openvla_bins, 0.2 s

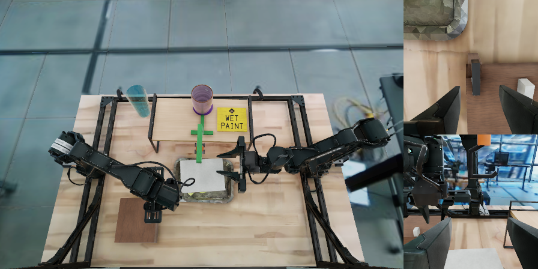R 61 100 826, -100 -3 2, 3 -92 38, 49. L -162 232 890, 2 41 91, 1 91 -41, 35. Camera 1038, -1 -42 -91

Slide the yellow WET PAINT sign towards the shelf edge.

126 123 133 130 136 129 157 128 128 128 128 128 128 114
